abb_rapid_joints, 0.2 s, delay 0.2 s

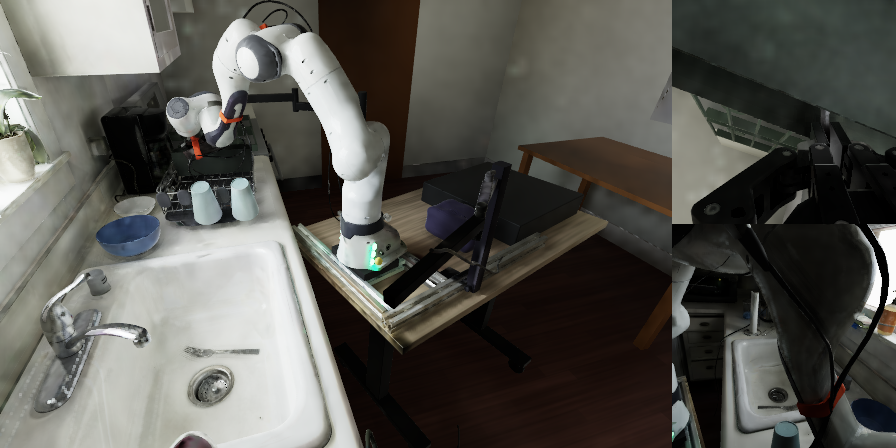R joints -53 34 -17 -98 -71 152 86, 236 -752 160, -29 -74 -61, 95 -13 -29, 10. Camera 541 676 605, -48 -71 -51, -83 56 0
MoveAbsJ [-53.0,33.9,-17.3,-98.1,-70.9,152.1,85.8], vmax, fine, tool0;
g_MoveTo 9.5;

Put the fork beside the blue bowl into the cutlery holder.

MoveAbsJ [-53.2,34.1,-17.1,-97.9,-70.7,152.3,85.3], vmax, fine, tool0;
g_MoveTo 0.3;
